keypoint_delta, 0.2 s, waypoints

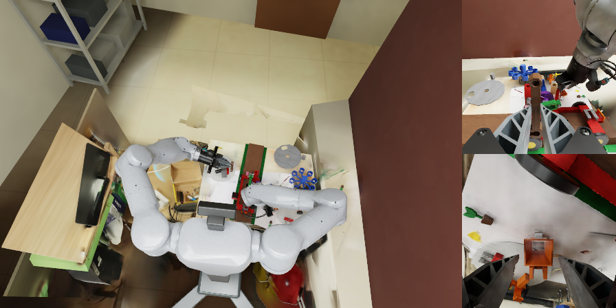R 225 1299 414, 42 90 11, -28 2 96, 45. L 16 1171 570, 94 26 -21, -22 0 -98, 9. Camera 1355, 2 88 48, 100 -2 0

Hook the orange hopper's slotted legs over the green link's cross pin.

R502507500501499503502500494 L500500500502500509498500491
